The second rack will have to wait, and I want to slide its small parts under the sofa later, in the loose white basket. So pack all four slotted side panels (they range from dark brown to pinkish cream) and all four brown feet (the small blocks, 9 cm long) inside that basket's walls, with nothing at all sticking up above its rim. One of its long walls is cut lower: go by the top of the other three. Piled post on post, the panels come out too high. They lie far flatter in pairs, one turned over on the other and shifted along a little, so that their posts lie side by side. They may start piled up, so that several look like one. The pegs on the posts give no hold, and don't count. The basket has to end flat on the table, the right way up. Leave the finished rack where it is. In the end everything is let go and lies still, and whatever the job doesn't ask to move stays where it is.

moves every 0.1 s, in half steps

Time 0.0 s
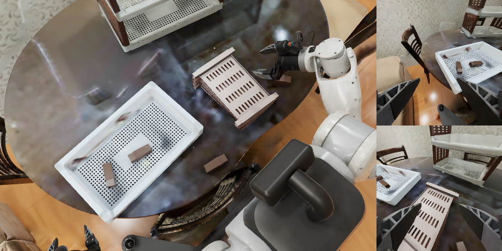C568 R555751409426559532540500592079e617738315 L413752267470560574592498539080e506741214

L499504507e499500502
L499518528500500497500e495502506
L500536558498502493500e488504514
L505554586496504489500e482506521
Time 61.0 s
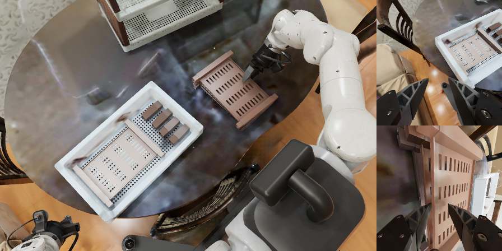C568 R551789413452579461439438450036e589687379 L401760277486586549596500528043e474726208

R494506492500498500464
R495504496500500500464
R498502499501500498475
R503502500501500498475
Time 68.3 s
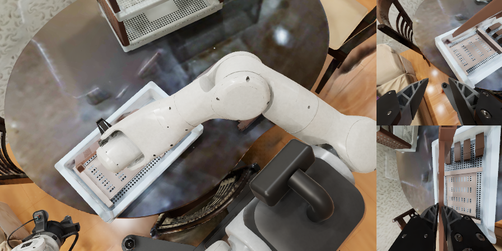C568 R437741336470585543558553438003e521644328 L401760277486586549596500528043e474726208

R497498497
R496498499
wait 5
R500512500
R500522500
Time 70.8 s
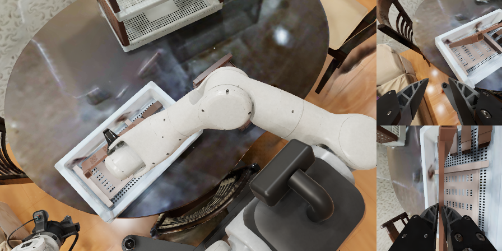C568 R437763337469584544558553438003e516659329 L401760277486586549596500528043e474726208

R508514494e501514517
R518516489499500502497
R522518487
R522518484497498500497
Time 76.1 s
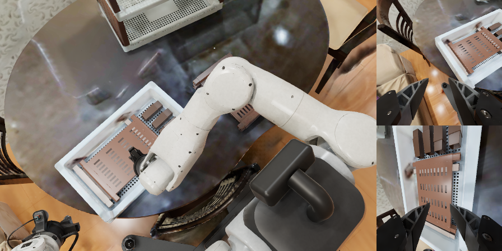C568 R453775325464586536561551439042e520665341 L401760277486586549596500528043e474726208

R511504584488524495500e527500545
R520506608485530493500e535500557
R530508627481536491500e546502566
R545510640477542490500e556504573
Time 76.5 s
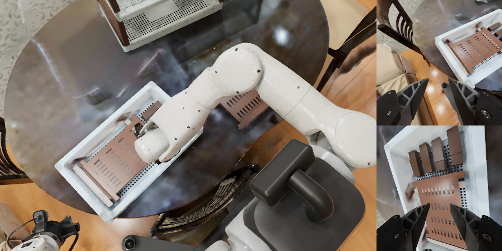C568 R458777346477593530549538421042e528665353 L401760277486586549596500528043e474726208

R560510650474546490500e569506576
R575508658471550493500e580508578
R592508660468554494500e592508577
R609506658464556495500e601510572
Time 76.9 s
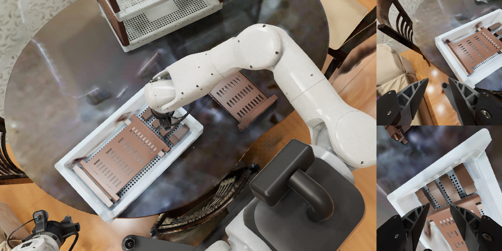C568 R473778373490599513521515403042e543667367 L401760277486586549596500528043e474726208

R622502652464556498500e611512565
R636500645465558501500e617514557
R646498630462558504500e624516547
R657496618464558505500e626518535
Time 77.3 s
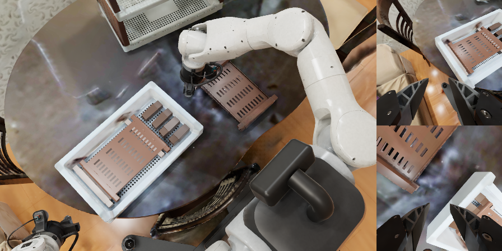C568 R498777398489599489484487402042e565669377 L401760277486586549596500528043e474726208

R662492604465556507500e625516524
R662490588467554511500e621516513
R660486576470552513500e618516505
R654486560473548513500e610514495
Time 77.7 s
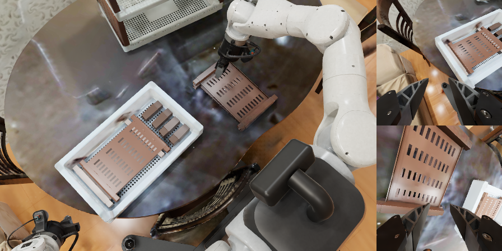C568 R527774412474592471455462419042e587672380 L401760277486586549596500528043e474726208

R642484547477544512500e600514489
R631486535480540511500e588512484
R612486526484534512500e575510483
R595490519488528508500e560508483
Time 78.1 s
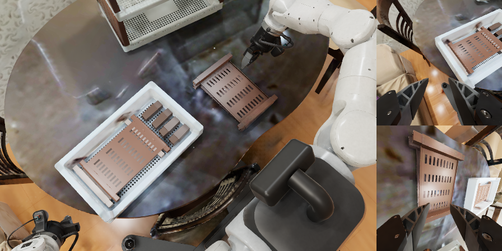C568 R549770418458585467442447438042e603674377 L401760277486586549596500528043e474726208

R570492511492520506500e544506486
R546498505495512503500e528504490
R523500504497506500500e512502495
R509502502
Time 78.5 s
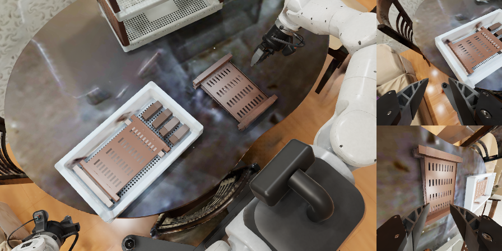C568 R556769419454582468439444444042e608675376 L401760277486586549596500528043e474726208

R507502501
R507502501
R506502500
R506502500
R504502501
hold
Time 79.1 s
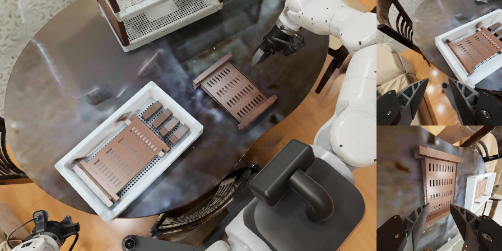C568 R557769419454583468438444445042e608675376 L401760277486586549596500528043e474726208

hold
hold
hold
R500512500500500500493
R498522499500500500493
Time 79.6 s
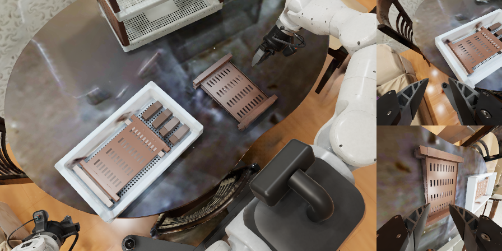C568 R557770420454583468438444445038e607676376 L401760277486586549596500528043e474726208

R500528497
R501528498
R501530498
R498530499
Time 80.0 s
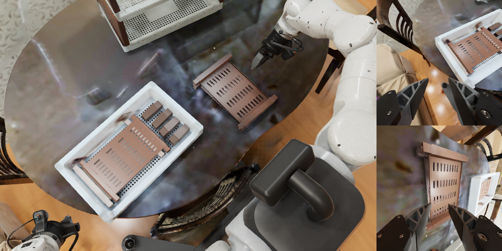C568 R557776420454583468438444445036e605678377 L401760277486586549596500528043e474726208

R498528499
R500528497
R500530497
R500530497
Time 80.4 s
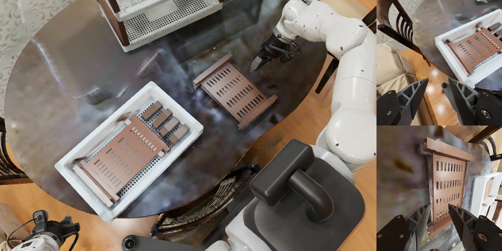C568 R557781419454583468438444445036e602682377 L401760277486586549596500528043e474726208

R500530497
R498528499500502500500
R495528496e480512504
R495528493e479510503
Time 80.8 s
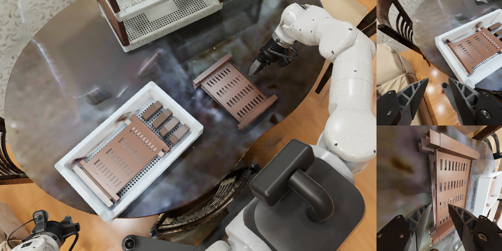C568 R557786419453582469438444446036e599685378 L401760277486586549596500528043e474726208

R492526493
R488524492
R491524489
R488524489
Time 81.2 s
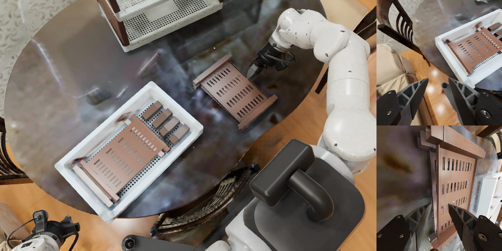C568 R555791417453583469438444445036e596687378 L401760277486586549596500528043e474726208

R486524488
R486524488
R486518488
R485512487
